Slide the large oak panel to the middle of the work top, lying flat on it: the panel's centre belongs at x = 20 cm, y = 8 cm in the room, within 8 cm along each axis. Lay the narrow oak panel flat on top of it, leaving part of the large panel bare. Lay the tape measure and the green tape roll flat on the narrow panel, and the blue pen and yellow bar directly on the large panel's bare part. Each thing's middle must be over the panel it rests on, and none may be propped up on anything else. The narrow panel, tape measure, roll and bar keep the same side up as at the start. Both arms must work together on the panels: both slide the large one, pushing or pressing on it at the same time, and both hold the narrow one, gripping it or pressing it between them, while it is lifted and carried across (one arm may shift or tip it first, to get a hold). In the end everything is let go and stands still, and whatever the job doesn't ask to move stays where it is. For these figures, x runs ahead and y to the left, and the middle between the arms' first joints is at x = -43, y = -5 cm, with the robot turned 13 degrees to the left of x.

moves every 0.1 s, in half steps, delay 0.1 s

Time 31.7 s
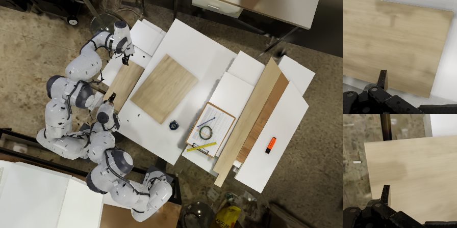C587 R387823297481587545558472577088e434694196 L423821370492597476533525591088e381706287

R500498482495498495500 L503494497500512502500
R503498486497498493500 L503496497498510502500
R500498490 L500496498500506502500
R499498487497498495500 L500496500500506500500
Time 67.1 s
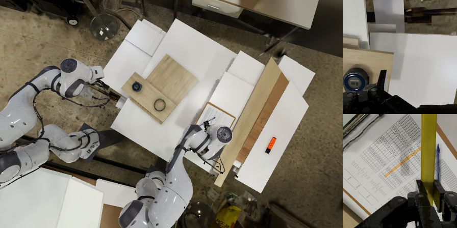C587 R557765240500600501461499592015e481661155 L392769312500600500413500549088e334661215

R490516563500492500490
R487522565500490500490
R488530561500490500490
R489534559498492498490
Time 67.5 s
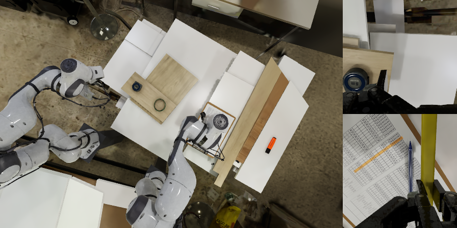C587 R553768253499600500454499589015e488662160 L392769312500600500413500549088e334661215

R491536559500492498490
R488536561500492500490
R491536559500492500490
R491534557500490498490
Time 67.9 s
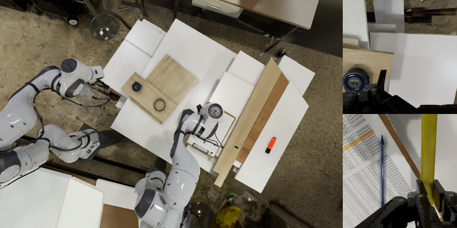C587 R550774263499600500449499586015e494665166 L392769312500600500413500549088e334661215

R489534559500490498490
R487534559500492500490
R490534561500492500490
R490536561500490500490
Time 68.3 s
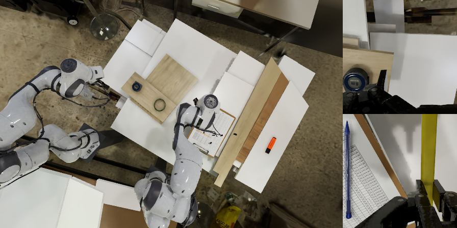C587 R547782276499600500442499582015e502670175 L392769312500600500413500549088e334661215

R489536559500490498490
R489536559500492498490
R491534559500492498490
R491534559500492500490
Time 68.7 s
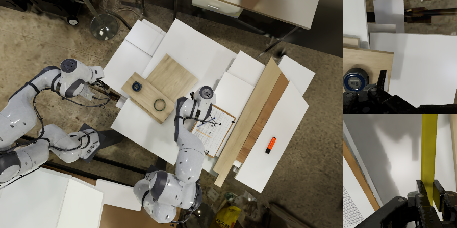C587 R544790288500600500436499577015e508677183 L392769312500600500413500549088e334661215

R491534559500492500490
R489536559498492500490
R489536559498490500490
R491534559500490500490
